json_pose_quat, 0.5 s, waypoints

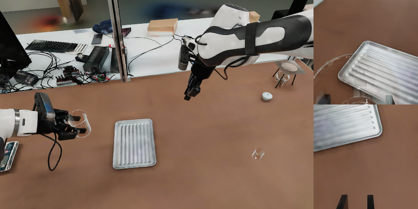R 542 -235 245, 4 27 -96, 95 -30 -4, 27. L 519 196 187, 28 -73 -62, -93 -36 0, 64. Camera 0 0 810, 67 -13 -73, -20 -98 0
{"right": {"position": [0.542, -0.235, 0.245], "rotation": [0.100, -0.799, -0.584, -0.099], "gripper": 0.027}, "left": {"position": [0.519, 0.196, 0.187], "rotation": [0.248, 0.742, -0.508, 0.360], "gripper": 0.064}}

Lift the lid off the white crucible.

{"right": {"position": [0.554, -0.308, 0.223], "rotation": [0.086, -0.832, -0.542, -0.086]}, "left": {"position": [0.521, 0.270, 0.179], "rotation": [0.227, 0.771, -0.462, 0.375], "gripper": 0.024}}
